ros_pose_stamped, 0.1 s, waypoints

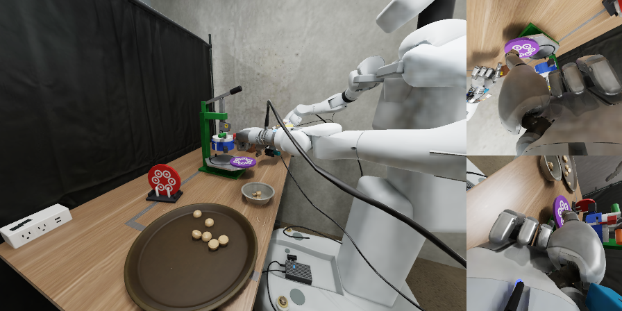R 436 -108 119, 25 96 -15, -26 22 94, 26, tips -20 -139 243, -16 -172 243, -3 -140 142, 17 -141 135, 35 -148 125. L 465 130 184, 38 -32 -87, 91 -2 41, 93, tips -73 113 223, -75 225 223, -30 149 127, -9 151 124, 10 157 116. Camera 279 780 407, 33 -88 -34, -94 -35 -1
right_pose: {position: {x: 0.4365, y: -0.1079, z: 0.1192}, orientation: {x: -0.021, y: 0.759, z: 0.625, w: 0.183}}
right_gripper: {position: 0.0260}
right_thumb: {thumb_x: -0.0198, thumb_y: -0.1385, thumb_z: 0.2434}
right_index: {index_x: -0.0165, index_y: -0.1723, index_z: 0.2427}
right_middle: {middle_x: -0.0033, middle_y: -0.1396, middle_z: 0.1417}
right_ring: {ring_x: 0.0168, ring_y: -0.1414, ring_z: 0.1353}
right_little: {little_x: 0.0350, little_y: -0.1476, little_z: 0.1246}
left_pose: {position: {x: 0.4645, y: 0.1302, z: 0.1839}, orientation: {x: 0.713, y: 0.652, z: 0.032, w: 0.255}}
left_gripper: {position: 0.0933}
left_thumb: {thumb_x: -0.0731, thumb_y: 0.1133, thumb_z: 0.2226}
left_index: {index_x: -0.0750, index_y: 0.2248, index_z: 0.2228}
left_middle: {middle_x: -0.0301, middle_y: 0.1493, middle_z: 0.1272}
left_ring: {ring_x: -0.0090, ring_y: 0.1507, ring_z: 0.1236}
left_little: {little_x: 0.0104, little_y: 0.1568, little_z: 0.1159}

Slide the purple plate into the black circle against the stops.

right_pose: {position: {x: 0.4429, y: -0.1108, z: 0.1492}, orientation: {x: -0.102, y: 0.761, z: 0.600, w: 0.224}}
right_gripper: {position: 0.0289}
right_thumb: {thumb_x: -0.0195, thumb_y: -0.1392, thumb_z: 0.2432}
right_index: {index_x: -0.0162, index_y: -0.1717, index_z: 0.2424}
left_pose: {position: {x: 0.4340, y: 0.0975, z: 0.1539}, orientation: {x: 0.715, y: 0.651, z: 0.027, w: 0.255}}
left_gripper: {position: 0.0953}
left_thumb: {thumb_x: -0.0732, thumb_y: 0.1137, thumb_z: 0.2227}
left_index: {index_x: -0.0746, index_y: 0.2239, index_z: 0.2231}
